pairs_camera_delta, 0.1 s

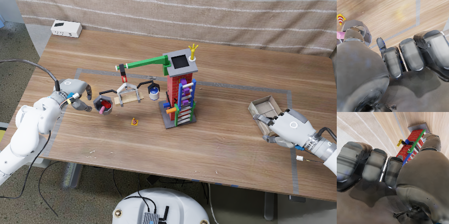R 316 52 928, -20 -3 98, 46 88 13, 59, tips -56 -128 236, -53 -199 236, -20 -143 134, 1 -143 131, 21 -149 124. L -291 -32 1025, 0 44 90, -17 -88 44, 29, tips -66 146 219, -64 183 219, -32 149 122, -11 151 120, 9 156 112. Camera 1116, 0 -48 -88

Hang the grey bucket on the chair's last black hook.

R: position x=+0 y=+0 z=+0 grip=+3 thumb thumb_x=+0 thumb_y=+0 thumb_z=+0 index index_x=+0 index_y=+1 index_z=+0 middle middle_x=+0 middle_y=+0 middle_z=+0 | L: position x=-24 y=+1 z=-3 rotation rx=+0.1 ry=-0.5 rz=-0.1 grip=+3 thumb thumb_x=+0 thumb_y=+1 thumb_z=+0 index index_x=+0 index_y=-1 index_z=+0
